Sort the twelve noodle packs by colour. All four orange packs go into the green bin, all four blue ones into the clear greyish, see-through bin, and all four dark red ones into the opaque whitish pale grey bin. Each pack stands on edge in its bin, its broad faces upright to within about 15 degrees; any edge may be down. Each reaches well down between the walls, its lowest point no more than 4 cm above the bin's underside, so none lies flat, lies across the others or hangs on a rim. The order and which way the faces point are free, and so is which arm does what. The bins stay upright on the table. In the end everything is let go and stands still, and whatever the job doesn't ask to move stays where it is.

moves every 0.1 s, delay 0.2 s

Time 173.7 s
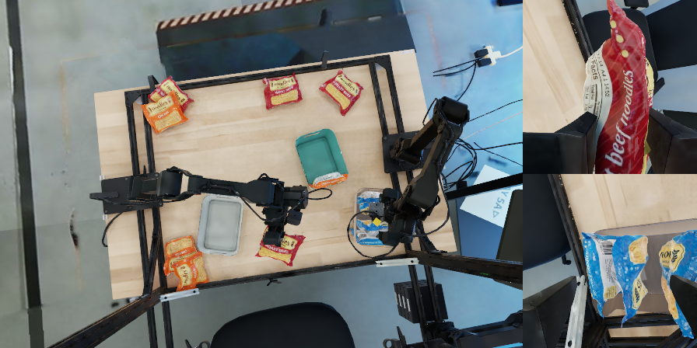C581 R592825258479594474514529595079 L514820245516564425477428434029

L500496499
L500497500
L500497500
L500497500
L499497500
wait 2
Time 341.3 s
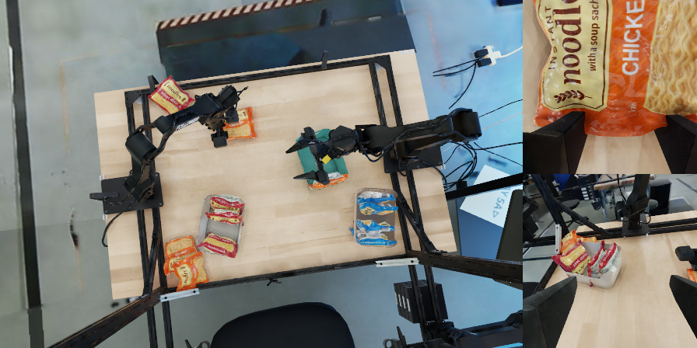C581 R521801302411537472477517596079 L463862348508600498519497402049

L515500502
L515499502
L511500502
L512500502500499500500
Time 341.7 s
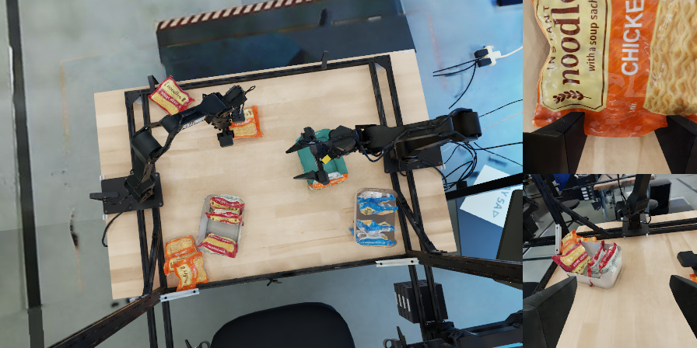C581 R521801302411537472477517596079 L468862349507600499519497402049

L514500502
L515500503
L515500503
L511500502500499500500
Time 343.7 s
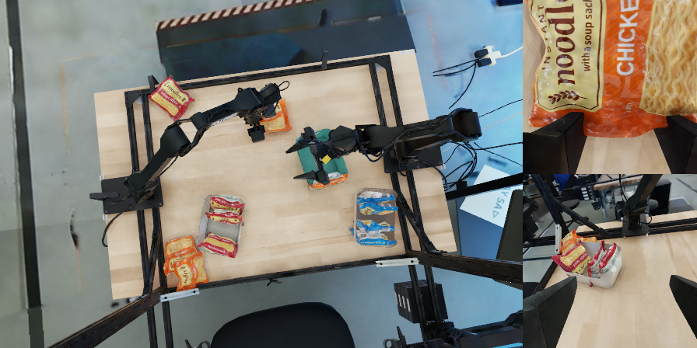C581 R521801302411537472477517596079 L494862353507600499523497403049

L491488498
L492487499500499500506
L493487500500499500506
L493487500
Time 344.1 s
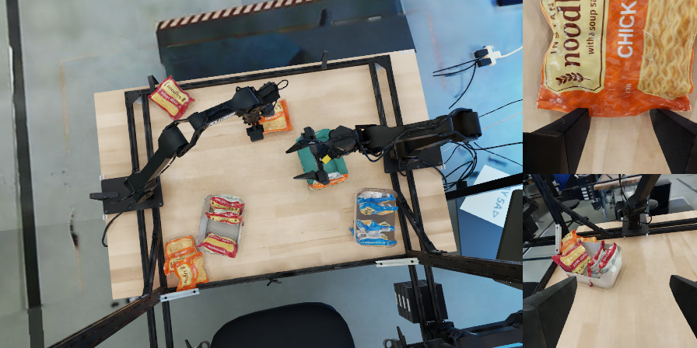C581 R521801302411537472477517596079 L492858353507600499524497403050

L494486499
L494487499
L494486499
L495489500
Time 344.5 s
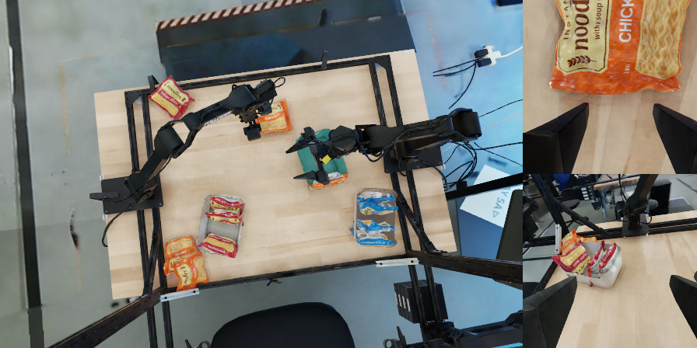C581 R521801302411537472477517596079 L490853352507600499525497403055

L495490500500500500505
L495488499501500500505
L494486499
L494486499
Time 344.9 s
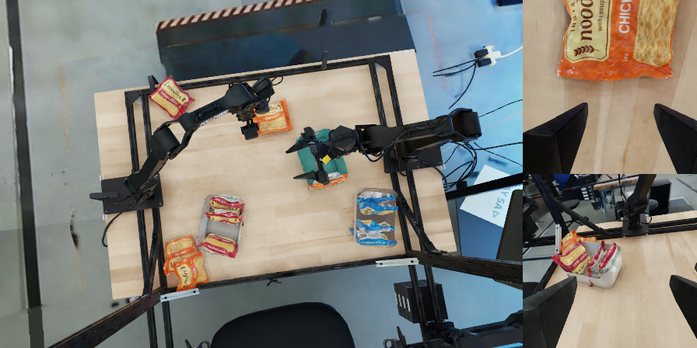C581 R521801302411537472477517596079 L488849352507600499524497403057

L494486500
L494486500
L496488500
L499494500
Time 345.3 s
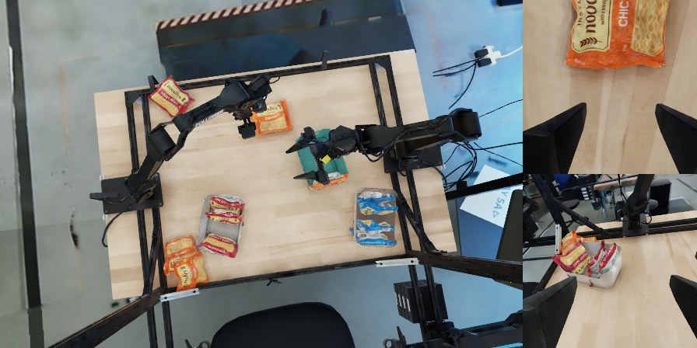C581 R521801302411537472477517596079 L485843352507600499525498403059

hold
hold
hold
hold
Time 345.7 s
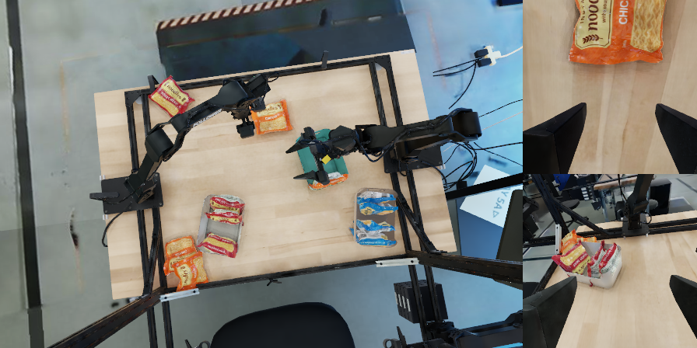C581 R521801302411537472477517596079 L485841352507600499524498403059

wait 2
L498500502499499500500
L493499507499494500500
L484500514499486500500
L476500519499478501500
L469499524498472501500
L463499526497468501500
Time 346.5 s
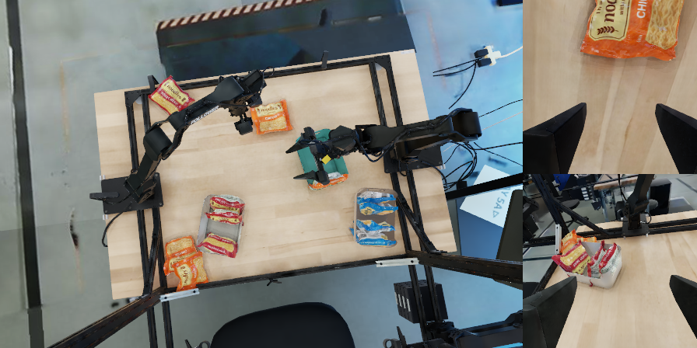C581 R521801302411537472477517596079 L481841355507600499536497407059

L457499528497464501500
L452499526497461501500
L448500525498458501500
L447499523498457501500
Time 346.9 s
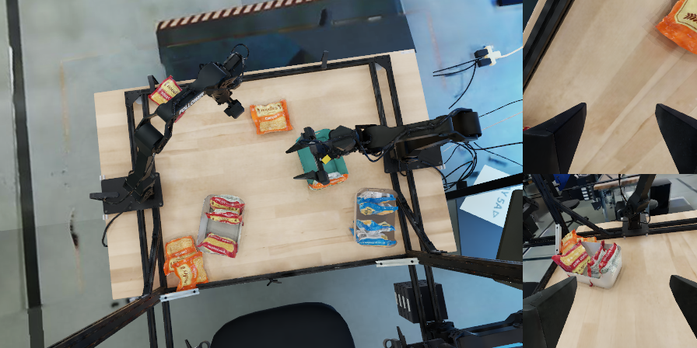C581 R521801302411537472477517596079 L465840366505600499574496433059

L446500520498457502500
L446499516498458501500
L448499512498460501500
L452499508498462501500
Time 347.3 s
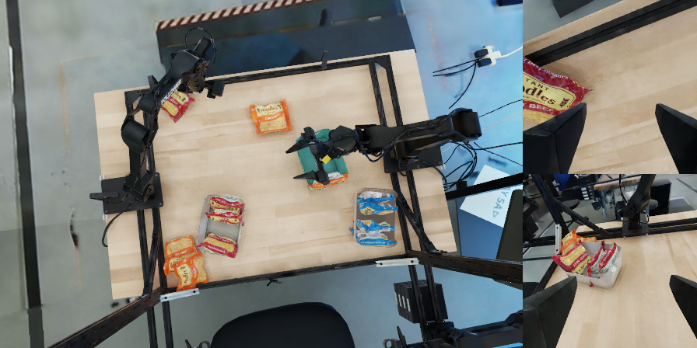C581 R521801302411537472477517596079 L444840374502600499599497486059

L456500505498465501500
L462500502498470501500
L469500501499475501500
L478500500499482500500
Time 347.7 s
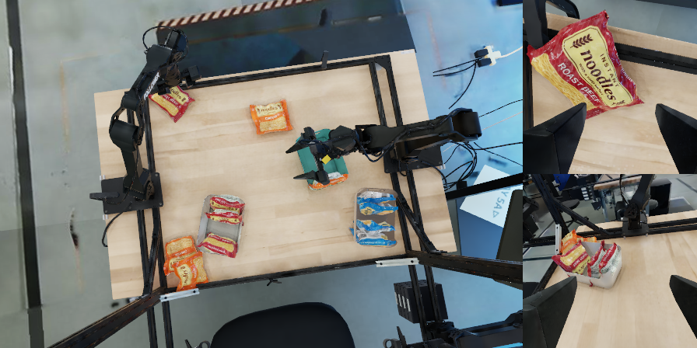C581 R521801302411537472477517596079 L425840377501600497593500537059

L487500499499489500500
L495499499500496500500
hold
hold
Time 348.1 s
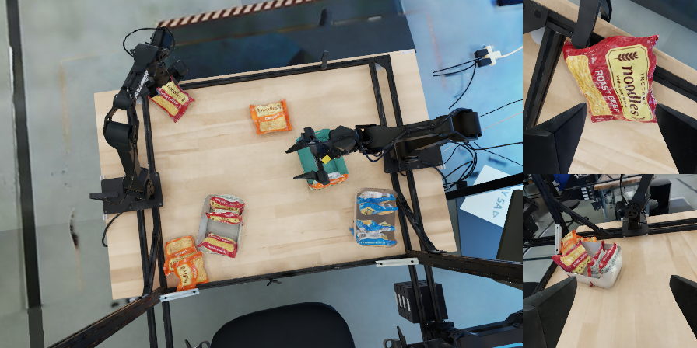C581 R521801302411537472477517596079 L418840377500600497583502556059

hold
hold
L499506502501500499483
L498511502501500498483
L498514502501500498489
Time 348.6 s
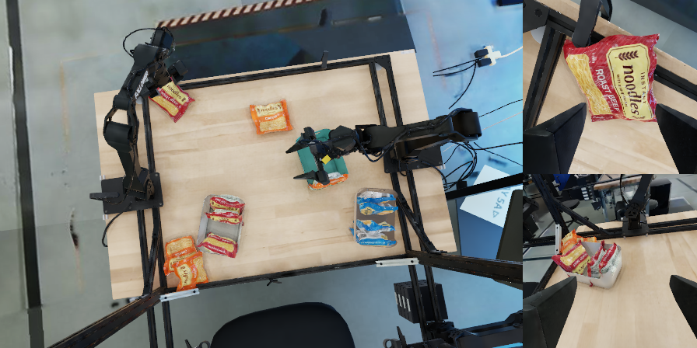C581 R521801302411537472477517596079 L418840377501600497583501556056

L498512502501500498500
L498511503501500498500
L498509502
L499508501501500499488
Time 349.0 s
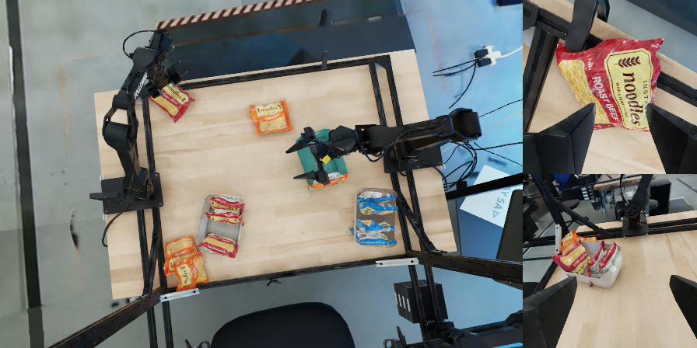C581 R521801302411537472477517596079 L417844378503600499582498557043

L499508501501500499488
L499508502501500498493
L499506501
L499506500
